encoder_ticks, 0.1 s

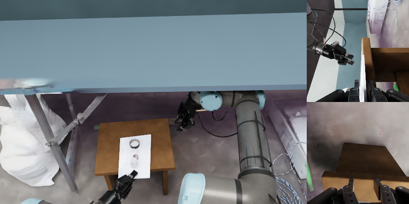R joints 64 -78 78 -79 -65 -113, 589 -257 345, 5 46 -89, -99 10 0, 40. L joints 56 -69 145 -257 -111 -90, 431 -7 299, 57 -82 1, 1 0 -100, 19. Camera -109 38 1233, 69 -18 -70, -28 -96 -3
2771,1156,2935,1145,1313,766,40,2684,1267,3698,-873,787,1026,19

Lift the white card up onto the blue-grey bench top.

2771,1156,2935,1145,1313,766,39,2683,1263,3697,-864,788,1023,0
